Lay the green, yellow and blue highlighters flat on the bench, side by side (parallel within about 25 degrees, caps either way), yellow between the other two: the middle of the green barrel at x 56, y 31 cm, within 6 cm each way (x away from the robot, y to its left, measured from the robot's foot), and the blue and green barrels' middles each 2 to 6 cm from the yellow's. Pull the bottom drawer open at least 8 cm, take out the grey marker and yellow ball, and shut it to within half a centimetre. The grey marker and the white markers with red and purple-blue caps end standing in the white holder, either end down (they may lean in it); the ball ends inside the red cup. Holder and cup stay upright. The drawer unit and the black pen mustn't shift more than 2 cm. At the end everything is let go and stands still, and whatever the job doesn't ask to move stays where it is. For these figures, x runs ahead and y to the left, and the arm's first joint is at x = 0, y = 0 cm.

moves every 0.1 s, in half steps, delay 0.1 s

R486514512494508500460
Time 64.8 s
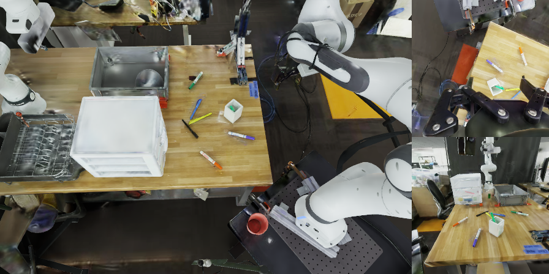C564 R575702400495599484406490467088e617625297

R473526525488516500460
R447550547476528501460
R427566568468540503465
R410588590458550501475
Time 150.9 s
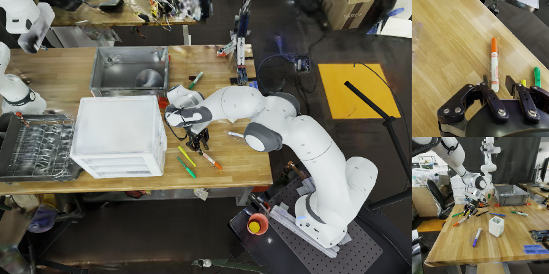C564 R498801377538575445435479427040e551682352

R500518492
R500514492
R500516492
R502514492
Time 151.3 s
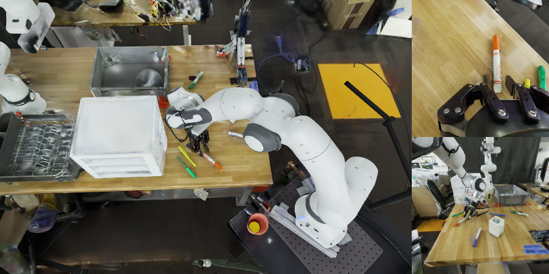C564 R498803376538575445435479427040e551683353

R502516492
R502514492
R502514492
R502514492500500500460
R502514492500500500460
R502514490500500500462
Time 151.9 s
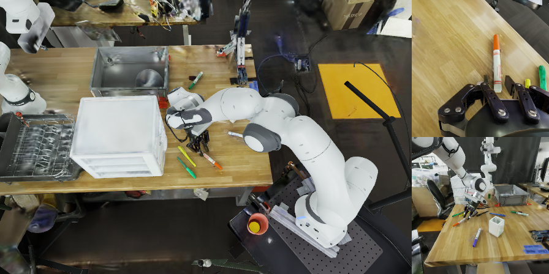C564 R498803377538575446435480427033e551683353

R500512488500500500472
R500510488500500500481
R500510488500500500486
R500510488500502500486
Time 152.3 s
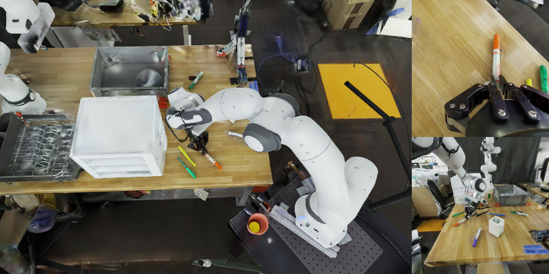C564 R498804377538575446435480427014e551682352

R500510488500502500486
R500510488
R500510490
R500496490
R500482490
R500452492502498508490
R502422494506494516490
R508380506513488532490
R518344512517482544490
R539322525521474558490
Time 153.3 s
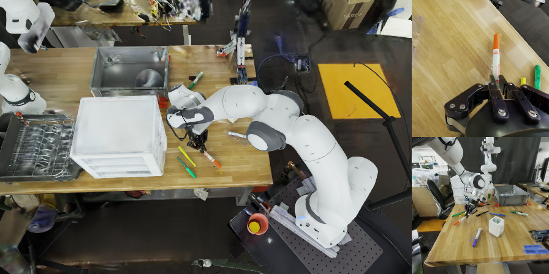C564 R496797379533581451439479424014e554674350

R559314535523470566490
R579326548526468571490
R591340554528468573490
R597366562528470573490
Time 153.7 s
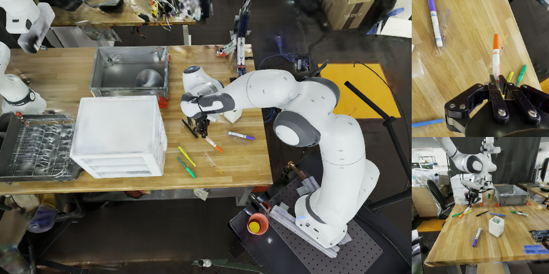C564 R500774389511594467459474413014e569649342

R595386566528470571490
R589408570525470565490
R582422572525470561490
R574436574525472559490
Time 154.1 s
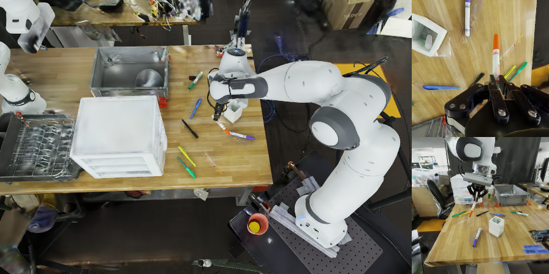C564 R513758403481596479480476405014e587635333

R566444579525474557490
R562456583527474555490
R560462587527474555490
R554472585527476553490
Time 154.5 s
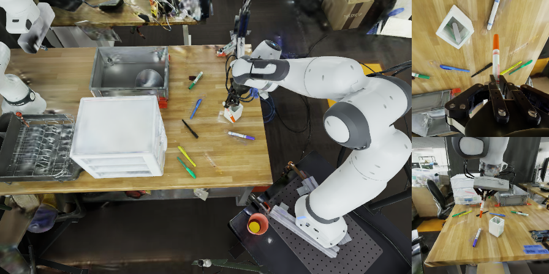C564 R524752416457589487497484401014e594632332

R548480579525476549490
R533488565519478544490
R519492558515480538490
R499488544511484528490
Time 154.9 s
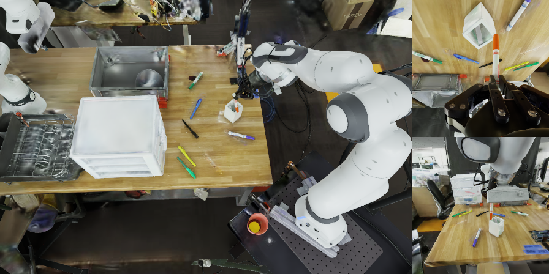C564 R535752426440580492508495400013e598633335

R487484532508488520490
R478480522506492514490
R476476517504494512490
R478474514502494512490
